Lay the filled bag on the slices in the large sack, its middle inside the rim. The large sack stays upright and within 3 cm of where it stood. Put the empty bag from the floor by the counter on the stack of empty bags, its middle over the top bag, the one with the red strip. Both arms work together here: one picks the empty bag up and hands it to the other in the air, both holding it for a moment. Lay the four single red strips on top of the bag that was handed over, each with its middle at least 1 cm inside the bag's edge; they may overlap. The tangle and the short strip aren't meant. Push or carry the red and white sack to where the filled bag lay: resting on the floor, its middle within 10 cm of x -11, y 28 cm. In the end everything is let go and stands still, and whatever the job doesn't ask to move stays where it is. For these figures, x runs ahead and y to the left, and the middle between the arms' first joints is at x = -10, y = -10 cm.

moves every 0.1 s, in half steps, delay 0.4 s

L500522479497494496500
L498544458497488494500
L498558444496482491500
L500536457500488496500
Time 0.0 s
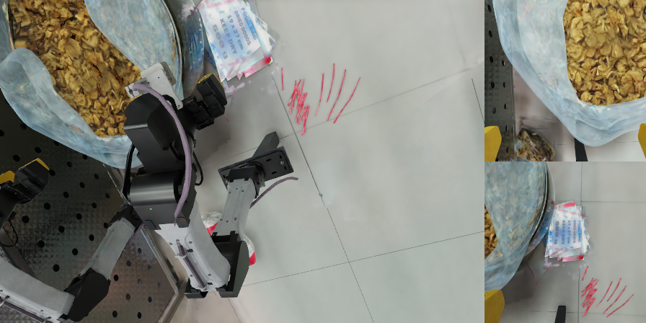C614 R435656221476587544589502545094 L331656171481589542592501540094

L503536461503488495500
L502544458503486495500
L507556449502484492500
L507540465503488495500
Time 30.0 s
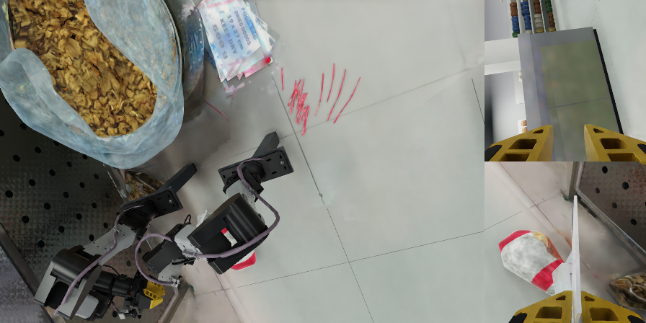C614 R403708086477559422403490521001 L398686064595517474485598510021

R530516559489492492500 L498506504
R527522573490496490500
R527514551489494494500
R525512547488496498500
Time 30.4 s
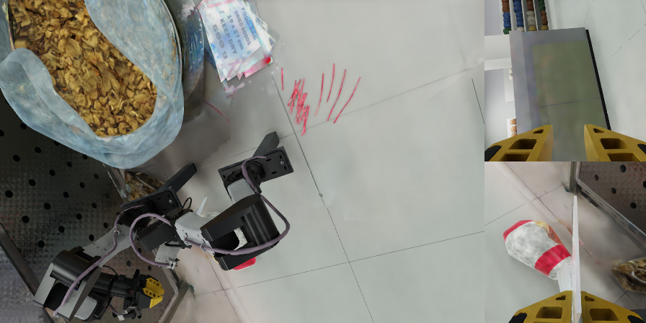C614 R402710098479559422403496523001 L397687063595522476480598508021

R524514553486502497500
R523522567488508493500
R524514544488502498500
R520512543488506501500
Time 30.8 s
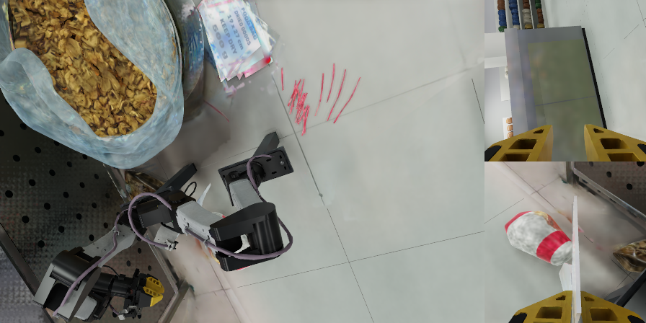C614 R402713110478560423404502529001 L397688064594523476478597508021

R520518552488512498500
R519522562487518495500
R516518563488520498500
R514512564487522502500
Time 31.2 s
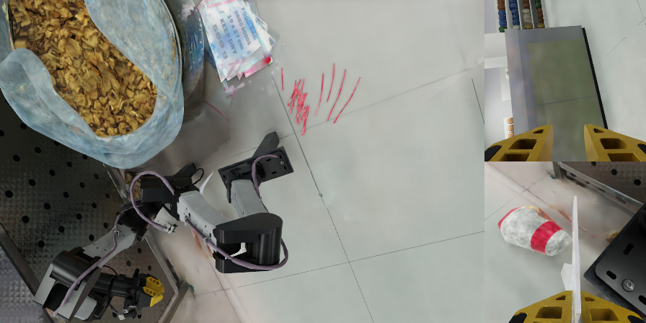C614 R402716122471559425408506539001 L397688064595523477479597508021

R512506554488518505500
R510504553489520508500
R506498560491524509500
R503494554492522511500
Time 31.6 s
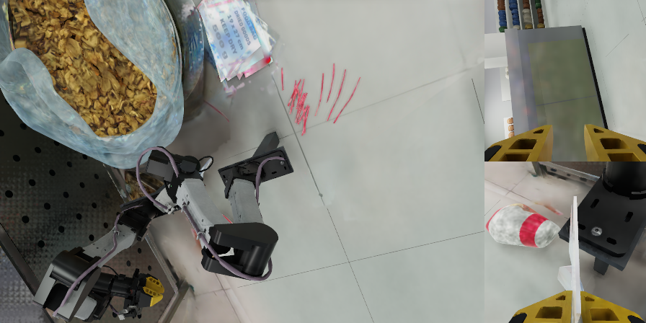C614 R402720136461560430418512556001 L397688064595523477479597508021

R503494558493522512500
R504492565493524512500
R504492561495524513500
R507492563497524514500
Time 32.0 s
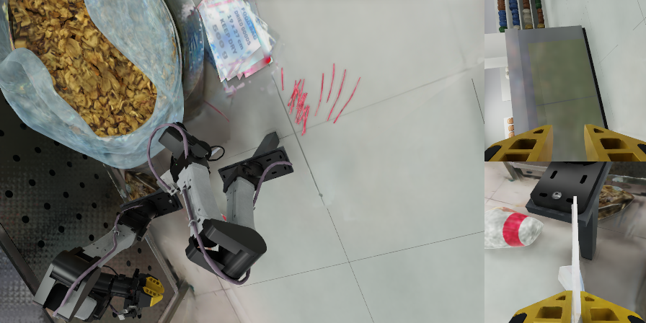C614 R404722148451559436429515569001 L397688064595523476479597508021

R512494567498526512500
R513496568498526512500
R517500570501524512500
R521502570502524510500
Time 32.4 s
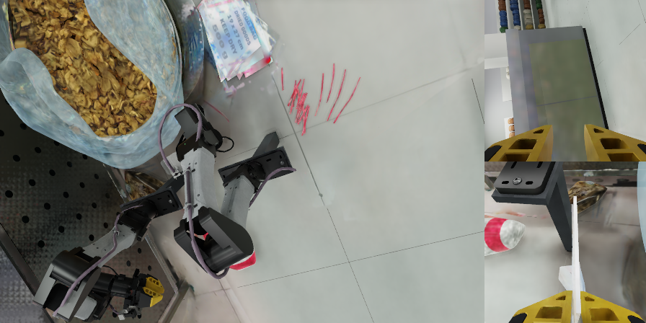C614 R406724160440558445442516580001 L397688064595522476479597508021

R525504572502524510500
R519500549502516508500
R522502548502514508500
R525504554503516506500
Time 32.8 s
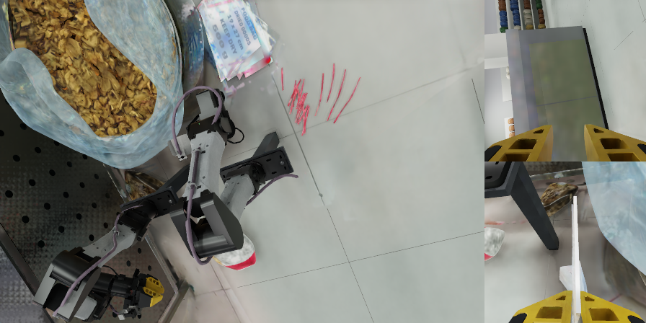C614 R410725173430557456457516589001 L397688064595522476479597508021

R531510569503522506500
R523506551503516506500
R523506551503514506500
R528508558506514506500
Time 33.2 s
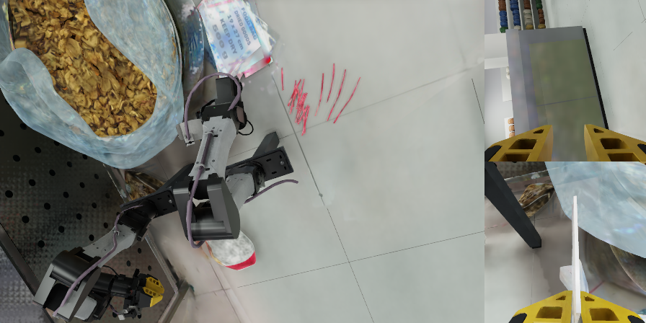C614 R414727184425557465468515594001 L397688064595522476479597508021

R535512571508516506500
R525508552506512506500
R523508551508510506500
R524510558510510507500
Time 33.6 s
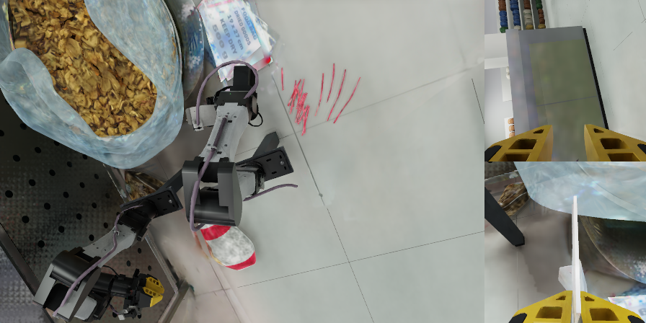C614 R419729195422558475478513597001 L397688064595522476479597508021

R529514572510512507500
R519508553508510506500
R514508555510508507500
R513510561510508507500
